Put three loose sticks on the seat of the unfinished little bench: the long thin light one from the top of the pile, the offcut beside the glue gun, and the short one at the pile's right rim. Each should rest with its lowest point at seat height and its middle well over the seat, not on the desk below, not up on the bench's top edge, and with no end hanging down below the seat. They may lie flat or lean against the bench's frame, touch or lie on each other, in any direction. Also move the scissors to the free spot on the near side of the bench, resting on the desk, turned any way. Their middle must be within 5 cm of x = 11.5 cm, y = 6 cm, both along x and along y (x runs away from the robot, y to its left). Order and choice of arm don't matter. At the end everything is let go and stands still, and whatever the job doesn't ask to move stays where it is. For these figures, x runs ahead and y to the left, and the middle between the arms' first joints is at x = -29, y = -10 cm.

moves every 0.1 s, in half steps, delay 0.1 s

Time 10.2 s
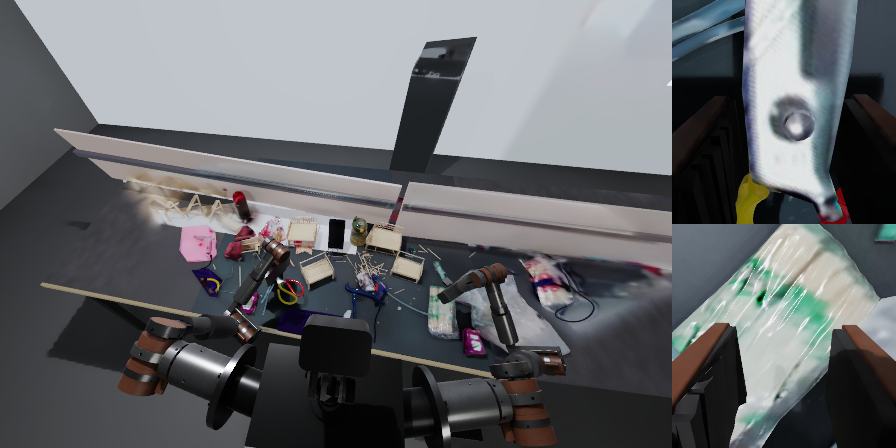C552 R629788378504596529584482551027e663758303 L445798393499600500551501586029e413769339

L508492485e494502499
L502502496e487500505
hold
hold
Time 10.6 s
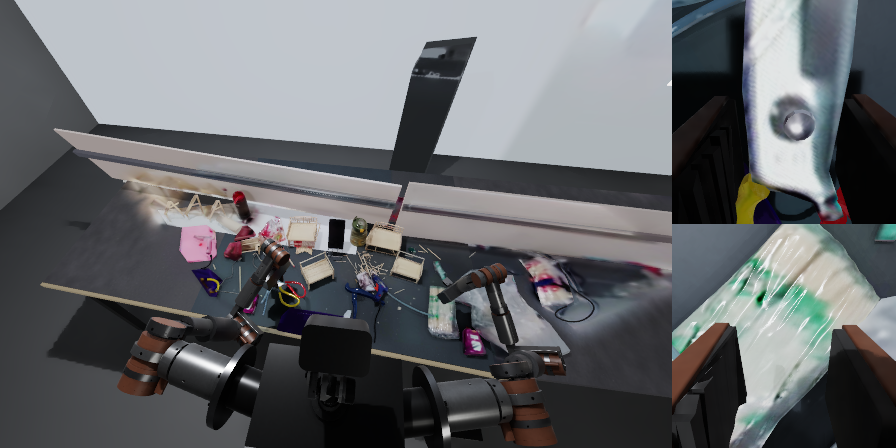C552 R629788378504596529584482551027e663758303 L446797392500600500550500587029e415770337

L502502498
hold
hold
hold
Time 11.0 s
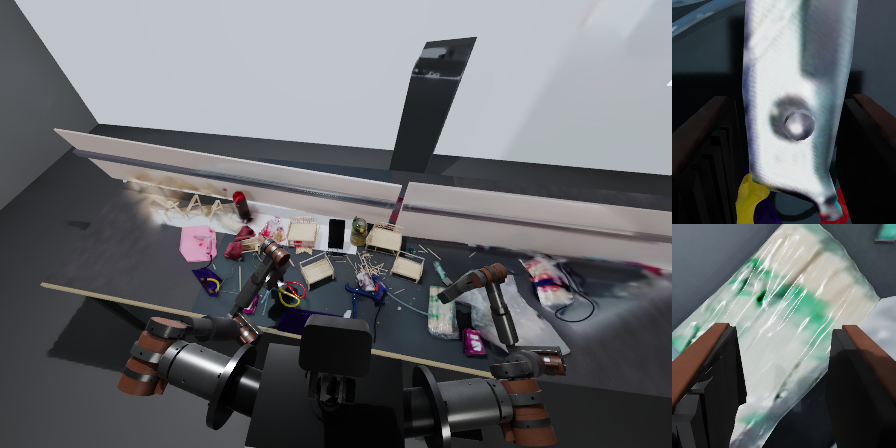C552 R629788378504596529584482551027e663758303 L446797391500600500550500587029e415770337

hold
L504504498500496500490e504502496
L517514490502488502490e512508483
L532526478504478504490e523514467
L547536469506468503490e533518452
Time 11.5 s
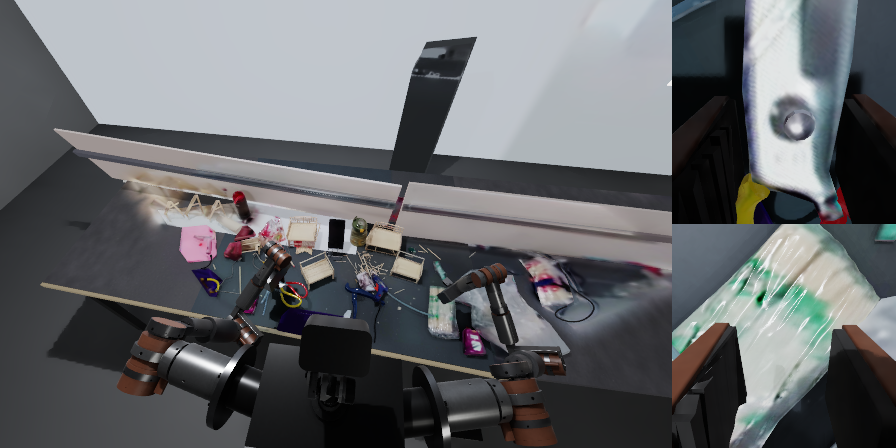C552 R629788378504596529584482551027e663758303 L449800390499600502541499591029e418771333

L558540462510462501490e542520439
L566536457512458501490e545518431
L567530454514458498490e547514431
L568522456514460497490e547510431
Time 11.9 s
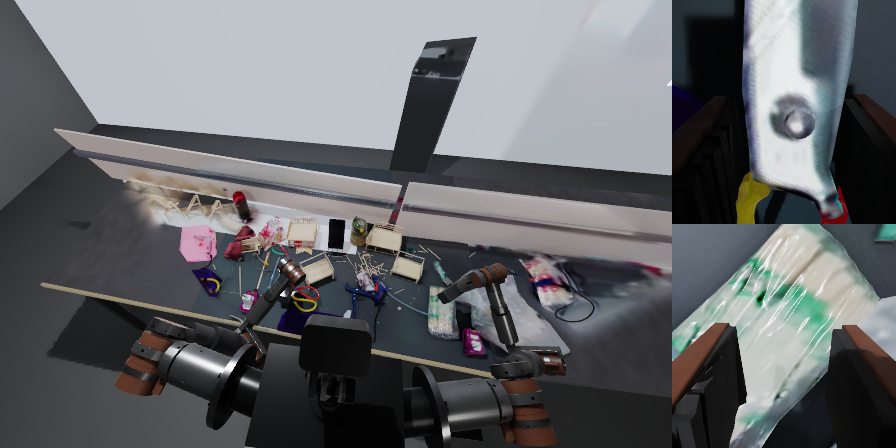C552 R629788378504596529584482551027e663758303 L461807382496599511510490599029e426774321

L562514459513462495490e543504435
L555506468513468493490e536502444
L543502473509476493490e528500457
L526500483506486497490e518498476
